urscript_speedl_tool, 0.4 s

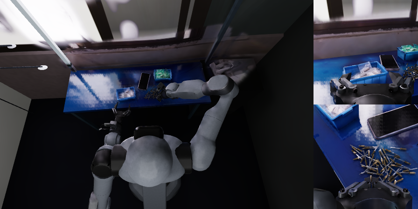R 0 1191 533, -37 90 23, 53 0 85, 3. L -242 1095 445, 13 25 96, 99 1 -13, 90. Camera 1201, 0 93 37, 100 0 0

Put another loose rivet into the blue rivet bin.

speedl(in_tool([0.005, 0.007, -0.029, -0.02, 0.00, 0.05]), a=5) # right
rq_move(255) # right
speedl(in_tool([0.000, 0.000, 0.000, 0.00, 0.00, 0.00]), a=5) # left
rq_move(0) # left
